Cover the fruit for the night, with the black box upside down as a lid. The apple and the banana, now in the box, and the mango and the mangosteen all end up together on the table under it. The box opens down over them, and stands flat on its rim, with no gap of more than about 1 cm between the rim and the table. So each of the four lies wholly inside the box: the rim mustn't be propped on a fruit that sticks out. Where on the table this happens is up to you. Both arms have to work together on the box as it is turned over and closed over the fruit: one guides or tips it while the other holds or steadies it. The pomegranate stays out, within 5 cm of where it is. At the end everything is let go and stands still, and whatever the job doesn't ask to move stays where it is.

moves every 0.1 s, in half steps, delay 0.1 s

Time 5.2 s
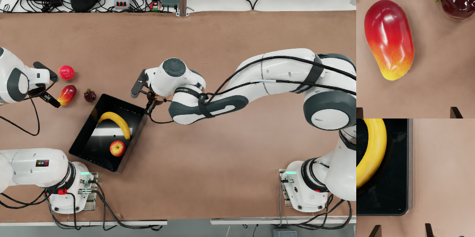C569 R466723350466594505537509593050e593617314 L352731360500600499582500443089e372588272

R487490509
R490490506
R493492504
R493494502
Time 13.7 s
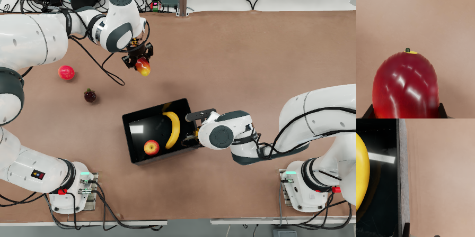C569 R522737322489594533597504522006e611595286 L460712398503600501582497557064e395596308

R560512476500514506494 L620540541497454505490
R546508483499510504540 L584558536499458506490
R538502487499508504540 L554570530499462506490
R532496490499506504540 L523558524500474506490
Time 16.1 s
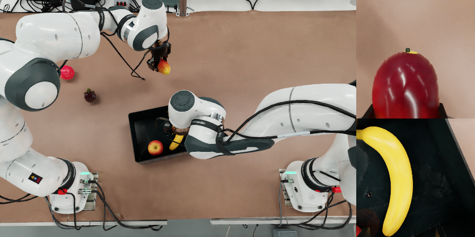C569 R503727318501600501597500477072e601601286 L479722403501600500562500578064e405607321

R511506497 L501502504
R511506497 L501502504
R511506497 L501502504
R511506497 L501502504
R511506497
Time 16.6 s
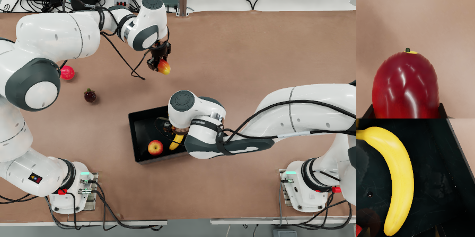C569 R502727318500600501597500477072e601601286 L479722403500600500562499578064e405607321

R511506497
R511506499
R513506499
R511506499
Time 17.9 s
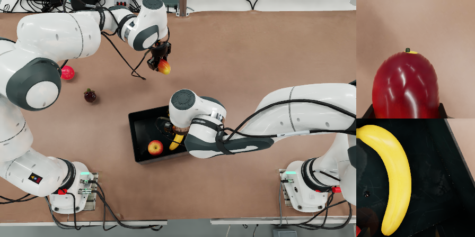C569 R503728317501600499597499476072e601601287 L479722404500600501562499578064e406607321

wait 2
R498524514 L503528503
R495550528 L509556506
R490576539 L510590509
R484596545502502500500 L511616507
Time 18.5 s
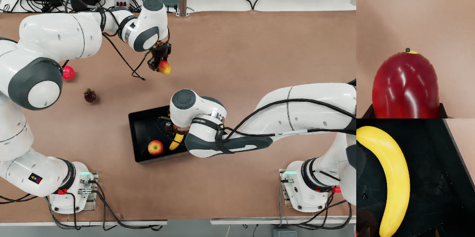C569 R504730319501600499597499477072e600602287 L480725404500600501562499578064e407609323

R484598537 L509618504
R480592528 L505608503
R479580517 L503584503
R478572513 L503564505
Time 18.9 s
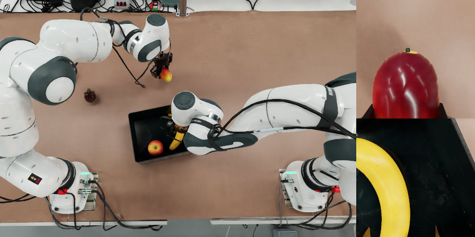C569 R505744324501600500597499476072e593607290 L481743405500600501562499578064e410615328

R479562509 L503546505
R480556507 L503540505
R478538505500500502460 L503530505
R479522501500500502460 L503526505
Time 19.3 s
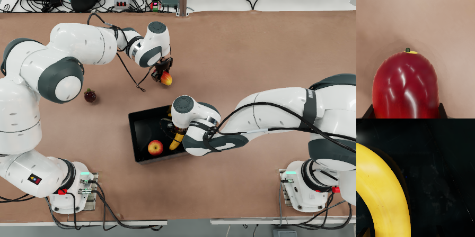C569 R505754326502600500597498475072e588611292 L481751405500600500562499578064e412619331

R477510500500500502460 L501518504500500500519
R480504499500500502460 L501518504500500500519
R482504497500500502460 L501518504500500500519
R484504498500500502463 L501518504500500500513
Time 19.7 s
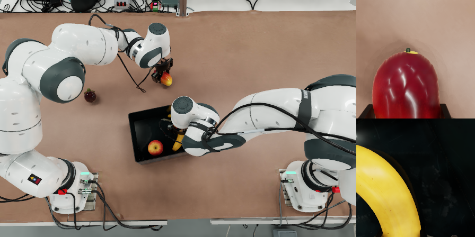C569 R504755326501600500597499475038e587612292 L481752405500600501562499578076e413620332

R487482493500500502463 L501484502
R493458486500500502463 L501450502
R499408481 L500396500
R506360475 L496350493
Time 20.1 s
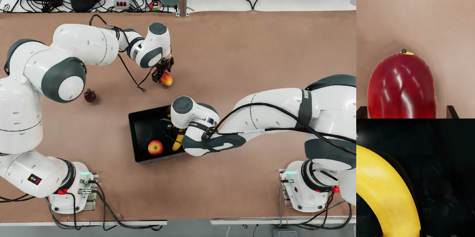C569 R504753326501600500597499475037e589611292 L482751406501600502562498578082e412619331

R510318476 L465328475496502501507
R515294481 L439324455496504501507
R528314528502490499490 L390372430492510498506
R536348575504482499490 L350424408490514498500
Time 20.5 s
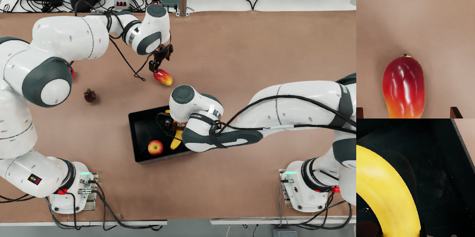C569 R503730323499600498597500476037e598603290 L479728408498600504563498578089e408610324

R545410631505470497490 L323472393491518496500
R549462672505462495490 L313494386491518496500
R548496690505458495490 L317500385493518494500
R541510692505456495490 L319496385495518495500
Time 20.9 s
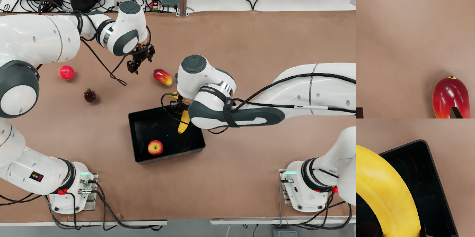C569 R510714340498600497600502491037e608598292 L455722399497600502568501573089e396598312

R532514688505454495490 L322490388498518493500
R525514684503454495490 L323488393498518493500
R522512681501454494490 L325486395500518494500
R519510683501456496490 L327488396500518494500
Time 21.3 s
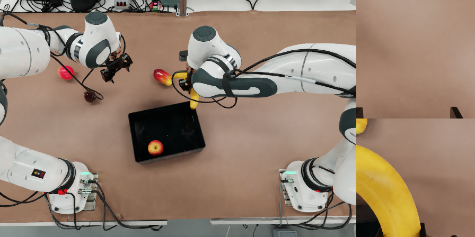C569 R518715368498600499599502515037e606602300 L428723387497600500574502567089e387591297

R513516665501460496490 L331494401500518492500
R510522647500464498490 L335500404502516492500
R499538601499470498490 L359522422502514492500
R488550563499474498490 L381542441502512492500
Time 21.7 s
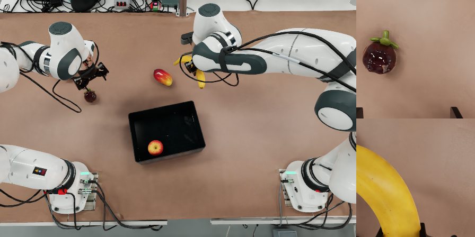C569 R524717393499600500593501536037e602609311 L402723376497600499579503561089e380588284

R482540530499482498490 L423552464501510494500
R478524513499490498490 L451558481501508496500
R480506507 L477542492500506498500
R483496508 L489528495499506498500
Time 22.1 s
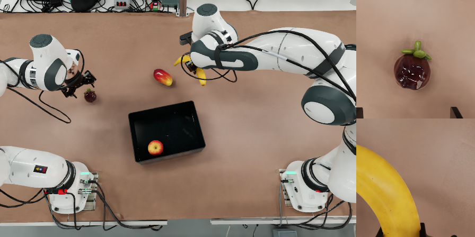C569 R524724398500600499590500544037e599613315 L389730372499600501580500559089e377588281

R487494509 L493516494
R490496508 L493506496
R492498508 L495500497
R492498506 L494500499
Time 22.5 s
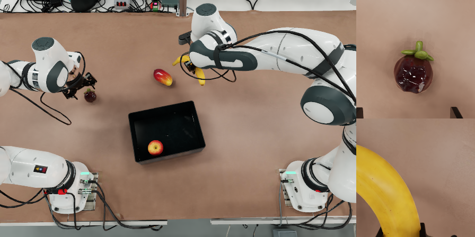C569 R523723398500600499589500545037e599614316 L389733372499600500581500559089e378588284

R492498506 L495500497
R492498506 L495500497
R492498506 L495500497
R492498506 L495500497
R494500507 L495500497
R496502507 L495500497
R499504506 L497500497
R501504504 L499500496
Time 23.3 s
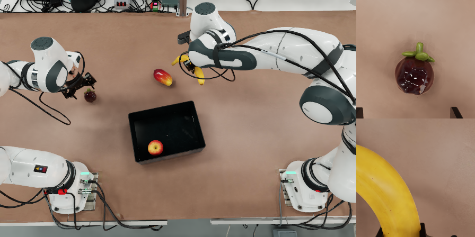C569 R523723398500600499589501545037e599614316 L388733372499600500582500557089e378588284

L503500495
L505500495
L505500495
L505500495
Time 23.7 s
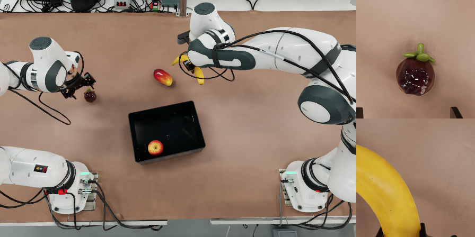C569 R522724399500600499589500545037e598615317 L387733372500600500582500557089e378588284

L505500495
L505500495
L503500495
L503500497
hold
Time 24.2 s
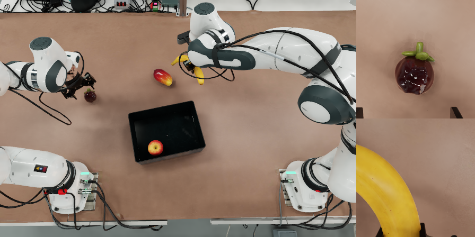C569 R522724399500600499589500545037e598615317 L388733371500600500582500557089e378588284

hold
hold
R498528501500508500490 L496526509502510500500
R495558503500514500490 L491552520502522500500
R493596504500516500490 L487576528500528500500
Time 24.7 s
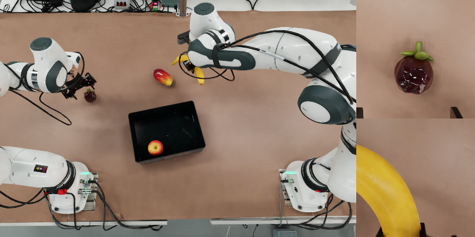C569 R523724399501600499590500544037e598616317 L388733372500600501584499555089e378589285

R488626507501518502490 L486594529498528501500
R487632509501512502490 L487596528498518501500
R490626506501508502490 L489592528498510501500
R491602504501506504490 L492580525
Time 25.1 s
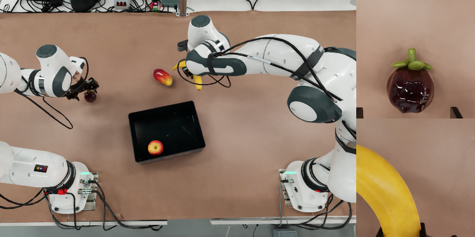C569 R523740399502600499592498539037e594621320 L387744374501600502590499544089e379591296

R490578506501506504490 L490568522
R488558505500504506490 L493544519498502501460
R488548507500504506490 L494526517498500501460
R488538507500504506490 L494512515500500502460
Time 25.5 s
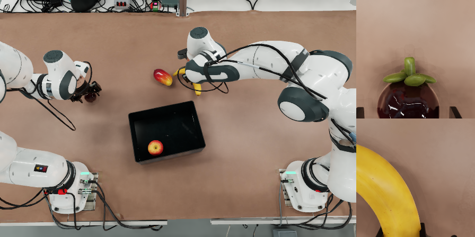C569 R523752399503600499592497538037e591627322 L387753375501600500590499543079e381594307

R488534507500504506490 L495504513500500500460
R486528507500504506519 L496504509500500500460
R486522507500504506519 L496504509500500500460
R486516507500504506519 L496480509500500502460
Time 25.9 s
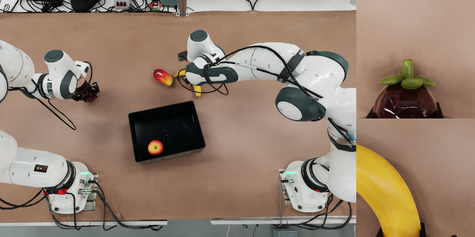C569 R523755399503600499592498538040e591629323 L386754375501600500590499543057e381594308

R486516507500504506514 L496454509500500502460
R486486507500504506500 L496404507
R488454505501504504500 L497358503
R493400504 L530332504501502502490
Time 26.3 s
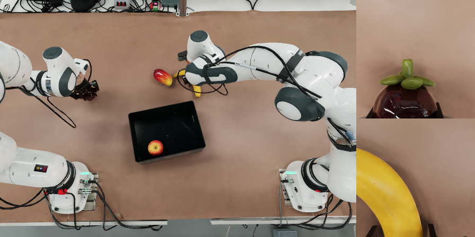C569 R522755399502600500593499537056e591628323 L387749377501600499590499543057e381593304

R498356500 L560326501503504503490
R503318482 L612370500503506505490
R506300470 L648420501501506504490
R493330424499502498534 L672466507500508506490
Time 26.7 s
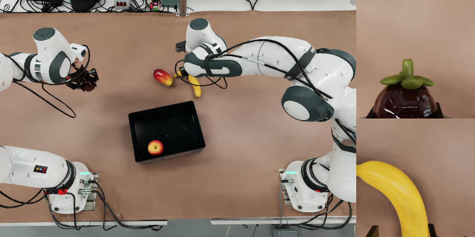C569 R519738401499600500593501537056e593623321 L397726378503600501592497540057e379589285

R479370381499500498534 L680494513497506505490
R463428340499500496534 L683506518495506505490
R460472316500498494522 L683510526495504505490
R464494311502500492510 L684510531495504505490
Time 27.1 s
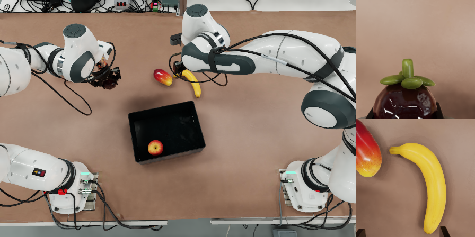C569 R511718387497600498593503536085e597613312 L424722377502600502594497534057e384589286

R467498316504500493500 L684510533495504505490
R467494324505500495500 L682510532497506505490
R468490329 L677510535498506508490
R467486332 L658516535498504508490
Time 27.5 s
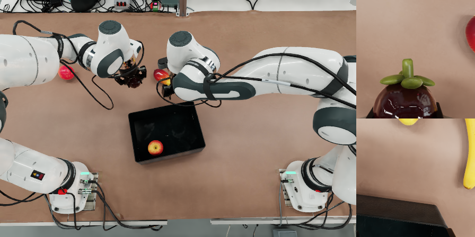C569 R500718359500600497593501536090e596609303 L453722379504600501595496530057e391592297

R466486334 L642524534500504508490
R466486336 L597542531500502508490
R463488338 L559558528500502508490
R462492342 L525550525502498509490
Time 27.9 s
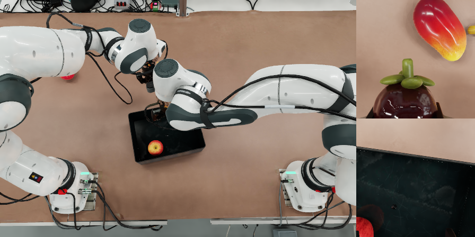C569 R490718332500600497593501536090e595607295 L474724380504600499597496526057e399597307

R459498345 L507534522502498509490
R461524378 L503516521504496507490
R460550413 L501506521506496508490
R468568465 L497504520506496508490
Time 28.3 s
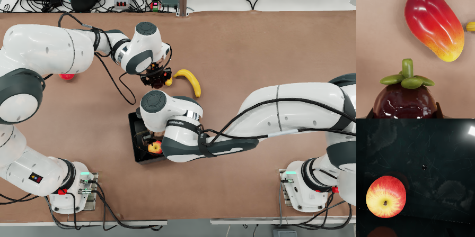C569 R483718307500600497593501536090e592607289 L476729381503600497597498525057e401600312

R475578502 L497504518506496508490
R483556518 L496506515506496508490
R489532520 L496506515506496508490
R494508515 L496506515504496507490
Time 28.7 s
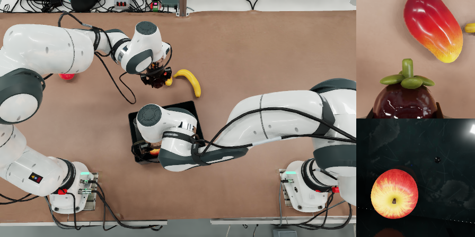C569 R479728304501600497593500536090e588611289 L476729381503600498597498525057e401600312

R497496512 L496506515504496507490
R499494510 L496506515504496507490
R502496509 L496506515504496507490
R504498509 L496506515504496507490
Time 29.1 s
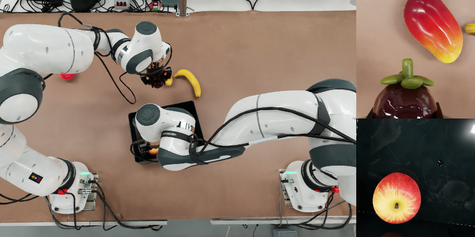C569 R478728304500600497593501536090e586612290 L476729382503600498597498525057e401600312

R506498508 L497506512505498505490
R504498507 L500508508
R505498503 L501506504
R505498503 L500504502
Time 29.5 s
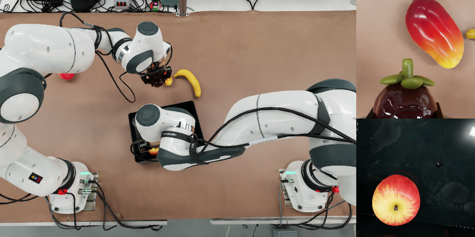C569 R478728305500600499593500536090e586612290 L476729383501600500596499526057e402600312

R505498503 L499502504
R505498503
R505498503
R504498501
R504498499
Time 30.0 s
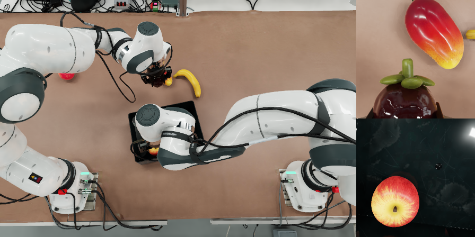C569 R478728306500600499593500536090e586612290 L476729383501600500596499526057e402600312

R503498497
R503498497
R504498499
R504498499
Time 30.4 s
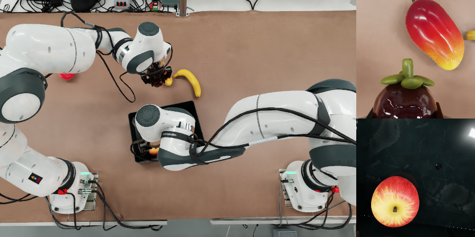C569 R478728306500600500593500536090e586612289 L476729383501600500596499526057e402600313

R504498499
R504498499
R503498497
R503498497
R502498499
R504498499
R504498501
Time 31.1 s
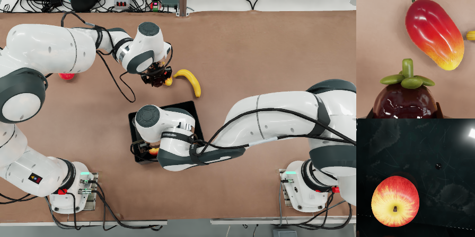C569 R478728305501600500593500536090e586612289 L476729383500600500596499526057e402601313

R504498501
R504498499
R504498499
R504498499
R504498499 L509530498
R504498499 L517558498
R485514496 L517586498
R467530492 L518602501
R466556497 L513596505
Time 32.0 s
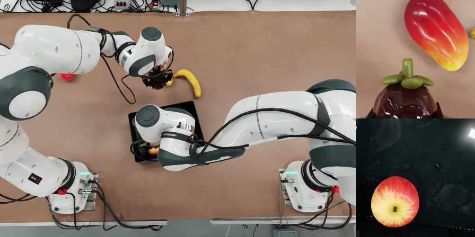C569 R478728305501600500593499536090e586613289 L477736382499600500597501526057e404603316

R465582508 L511582507
R470592513 L508562508
R473592516 L508548508
R474582514 L506534508
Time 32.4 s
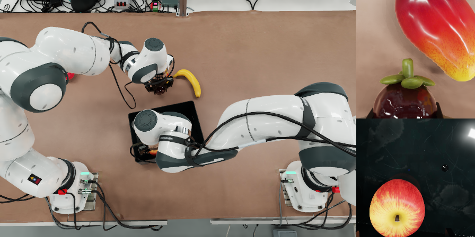C569 R477737305502600500593499536090e582617290 L477749382499600499597501526057e408608322

R477574511 L507524506
R477562509 L507516506502498499517
R480554507 L505510505502498499517
R480538505499500504460 L505506505502498499517
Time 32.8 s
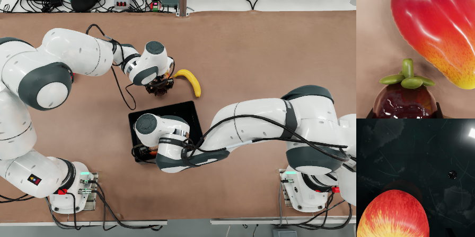C569 R476747306502600500593498536090e578622291 L477753383499600499596501526059e410611324

R480524505499500504460 L505502503503500497512
R482514506499500504460 L505502503
R484510504498500501460 L503502503
R484510504498500501460 L503502503
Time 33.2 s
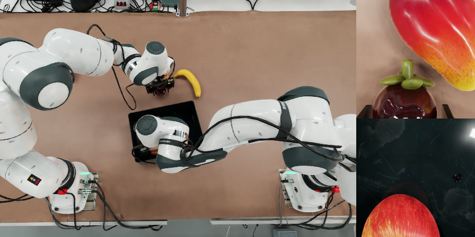C569 R475750307501600500593499536069e577624291 L478754383499600500596501527074e410611324

R484510504498500501460 L504502501
R486510505498500501460 L504502501
R486512505 L504502501
R487512503
R487512503
